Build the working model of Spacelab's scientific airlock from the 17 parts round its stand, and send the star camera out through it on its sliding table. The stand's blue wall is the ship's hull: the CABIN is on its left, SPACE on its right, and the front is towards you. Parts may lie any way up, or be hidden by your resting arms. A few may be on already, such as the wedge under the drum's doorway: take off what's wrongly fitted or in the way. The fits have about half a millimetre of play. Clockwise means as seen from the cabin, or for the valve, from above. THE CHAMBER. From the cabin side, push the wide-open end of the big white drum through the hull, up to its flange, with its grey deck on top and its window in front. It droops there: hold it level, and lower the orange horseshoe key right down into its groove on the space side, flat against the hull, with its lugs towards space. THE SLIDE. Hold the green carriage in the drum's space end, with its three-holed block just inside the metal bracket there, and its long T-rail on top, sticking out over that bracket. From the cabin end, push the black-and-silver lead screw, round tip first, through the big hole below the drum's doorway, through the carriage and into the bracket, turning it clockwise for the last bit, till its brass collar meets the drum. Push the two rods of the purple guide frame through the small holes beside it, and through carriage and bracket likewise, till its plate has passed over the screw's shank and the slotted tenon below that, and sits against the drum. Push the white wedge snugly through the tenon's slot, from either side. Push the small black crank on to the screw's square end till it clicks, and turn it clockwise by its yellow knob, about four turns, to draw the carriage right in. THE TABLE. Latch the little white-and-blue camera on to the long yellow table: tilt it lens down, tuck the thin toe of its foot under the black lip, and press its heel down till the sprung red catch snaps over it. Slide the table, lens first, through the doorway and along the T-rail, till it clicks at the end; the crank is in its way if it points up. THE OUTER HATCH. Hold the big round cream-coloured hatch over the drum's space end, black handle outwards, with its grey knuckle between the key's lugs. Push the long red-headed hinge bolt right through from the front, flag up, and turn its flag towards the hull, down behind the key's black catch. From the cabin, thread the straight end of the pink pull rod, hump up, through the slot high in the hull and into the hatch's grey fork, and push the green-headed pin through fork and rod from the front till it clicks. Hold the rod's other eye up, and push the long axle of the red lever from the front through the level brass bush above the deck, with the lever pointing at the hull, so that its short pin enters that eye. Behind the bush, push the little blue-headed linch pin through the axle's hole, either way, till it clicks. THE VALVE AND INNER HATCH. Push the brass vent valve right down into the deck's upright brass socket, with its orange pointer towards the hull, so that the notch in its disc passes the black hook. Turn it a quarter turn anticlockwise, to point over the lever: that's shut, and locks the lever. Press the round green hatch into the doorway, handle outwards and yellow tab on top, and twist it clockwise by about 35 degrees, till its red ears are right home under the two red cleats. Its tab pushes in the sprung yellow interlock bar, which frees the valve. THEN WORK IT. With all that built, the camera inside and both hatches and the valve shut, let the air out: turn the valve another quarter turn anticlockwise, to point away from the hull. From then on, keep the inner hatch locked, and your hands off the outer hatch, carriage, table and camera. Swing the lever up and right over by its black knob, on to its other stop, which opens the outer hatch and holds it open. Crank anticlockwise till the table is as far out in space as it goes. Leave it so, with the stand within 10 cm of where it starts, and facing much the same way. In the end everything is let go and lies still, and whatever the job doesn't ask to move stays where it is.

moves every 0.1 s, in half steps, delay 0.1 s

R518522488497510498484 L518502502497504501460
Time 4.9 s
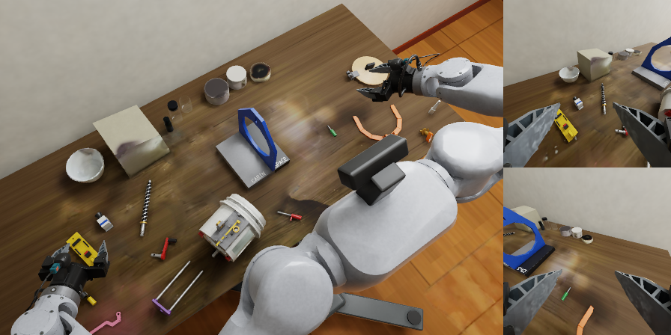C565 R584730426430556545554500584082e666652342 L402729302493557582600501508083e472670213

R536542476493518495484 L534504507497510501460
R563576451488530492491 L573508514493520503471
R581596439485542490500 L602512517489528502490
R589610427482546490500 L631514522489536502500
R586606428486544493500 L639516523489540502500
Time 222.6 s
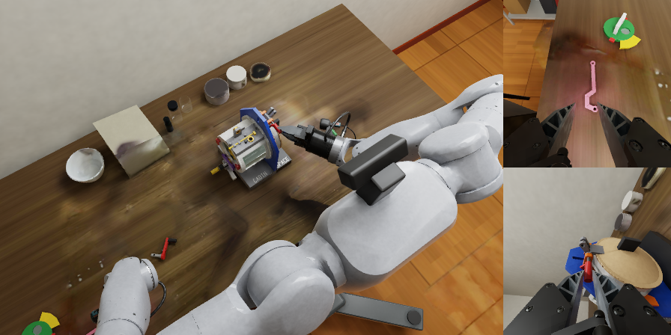C565 R520732385409505541507600506011e640685372 L411774261462588472442500581033e454655232

R498500499473500540490
R498498499473500540490
R498498499471500538490
R498498499471500538490
R498498499473500540490
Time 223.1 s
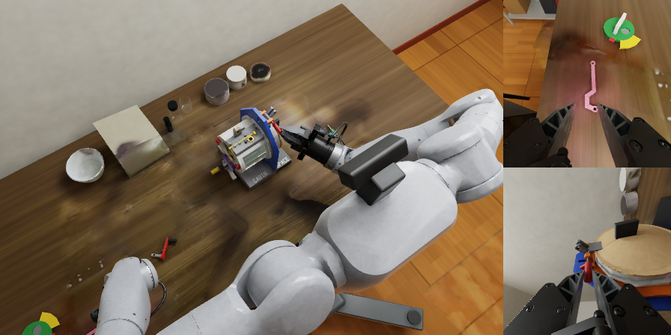C565 R520732385411483542472594479011e636694369 L411774261462588472442500581033e454655232

R496500502486500524490
R492500504497502508490
R493498507
R494498505e504506491
R493498507e505506489
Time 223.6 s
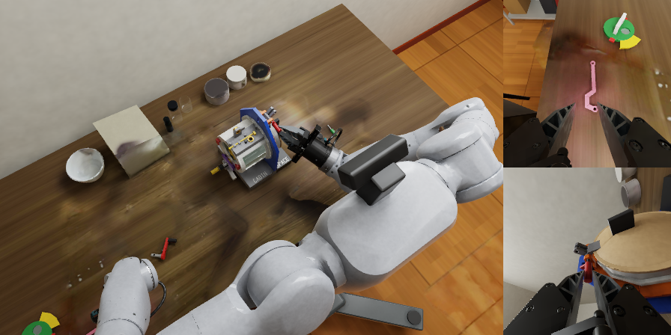C565 R519732386413476544462589474011e633698367 L411774261462588472442500581033e454655232

R494498505
R497496505
R498496503
R499496502
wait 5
R499498502516500480505
R499500502532500457500
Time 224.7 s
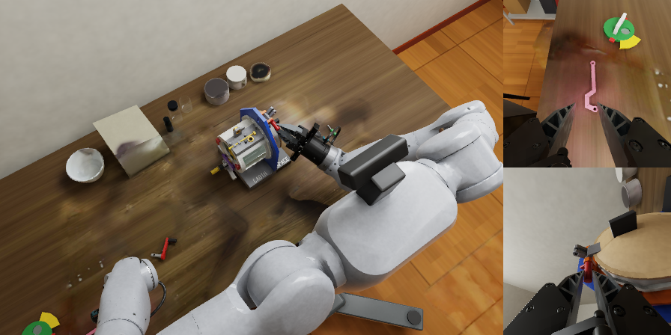C565 R518732387412480544467592478011e635697367 L411774261462588472442500581033e454655232

R502498501537498450500
R502498501536498452500
R500498500536498452500
R501498498534500451500
R501498498534500451500
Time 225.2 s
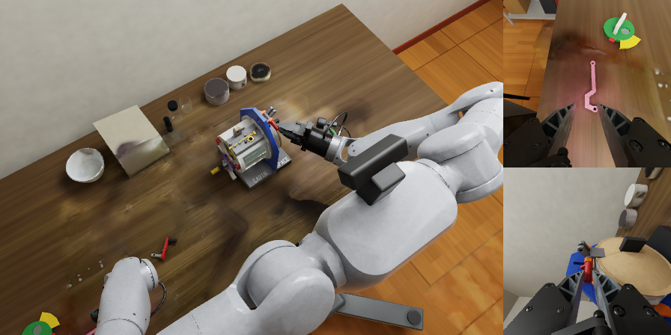C565 R518732388409508541513598511011e640685372 L411774261462588472442500581033e454655232

R501498498534498451500
R501498498534498451500
R501498498536500452500
R500498500536500452500
R499496502534500453500
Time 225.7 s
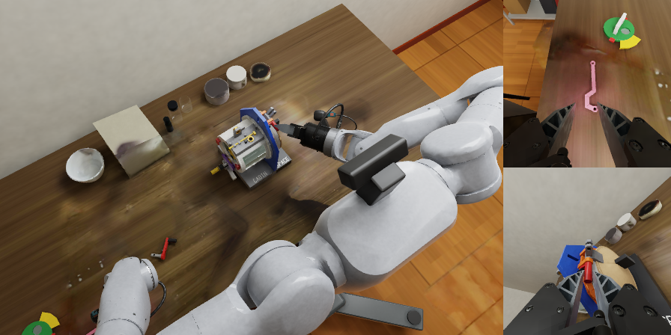C565 R518733387419534548555573541011e638679376 L411774261462588472442500581033e454655232

R497496501534500453500
R498498499536500452500
R497500498519500472500
R497500498503500495500
hold
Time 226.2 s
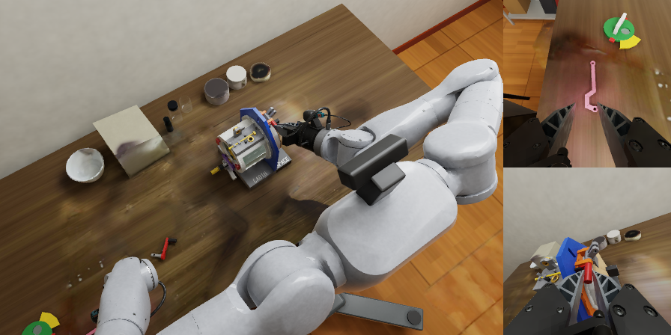C565 R518732388431545557573543554011e631680381 L411774261462588472442500581033e454655232

hold
R500502500500500500514
R500502500500500500509
hold
hold
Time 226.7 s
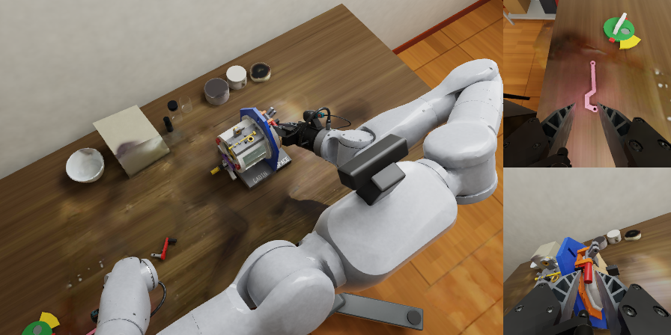C565 R518732387431545557572543554020e632679381 L411774261462588472442500581033e454655232

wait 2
R505496496
R511492491
R521488483
R529484479
R545502485499500494517
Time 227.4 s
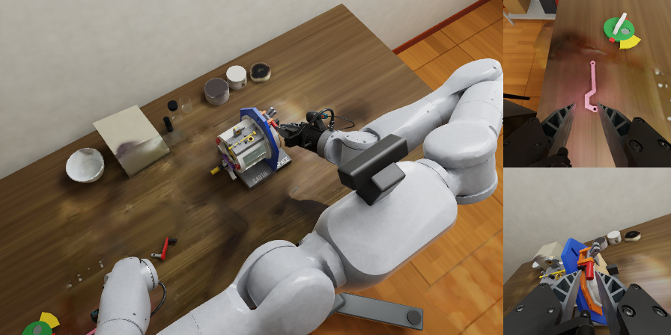C565 R521729384430544557572543555020e635678379 L411774261462588472442500581033e454655232

R558518496500502490517
R583556521502504480509
R599584536502506472500
R611602550503508468500
R610602549503506468500
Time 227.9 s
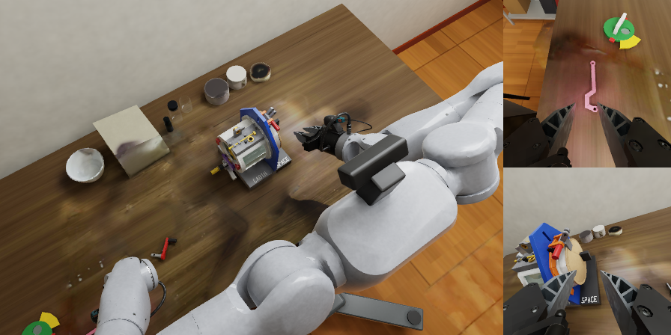C565 R540743389440554559579530553036e644672374 L411774261462588472442500581033e454655232

R613602548503506468500
R612600545500504468500
R612600545500504468500
R611598547500504468500
R586578534500502476500
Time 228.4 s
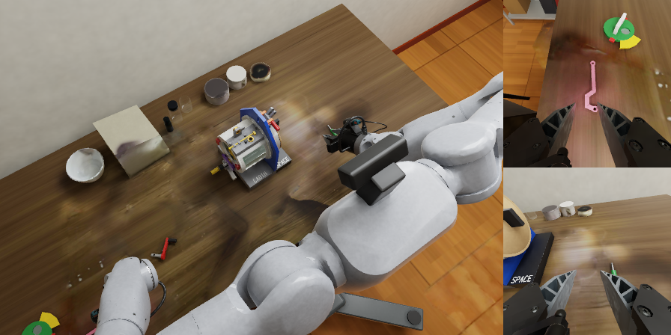C565 R567768401458567561586507551036e648669371 L411774261462588472442500581033e454655232

R561554525500502483500
R529528508500502490500
R510510500
R499504497
hold
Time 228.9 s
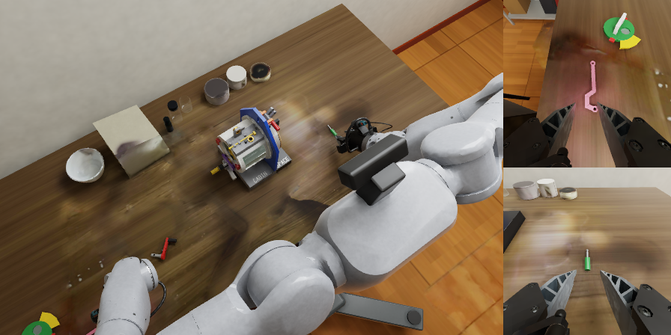C565 R575775405464570562587500550036e648670371 L411774261462588472442500581033e454656232

hold
hold
R500504500498498499487 L498504499500500500486
R498506503500498500487 L497508498500500500486
R496510509500498500493 L497512498501500498492
R492514512 L495516497
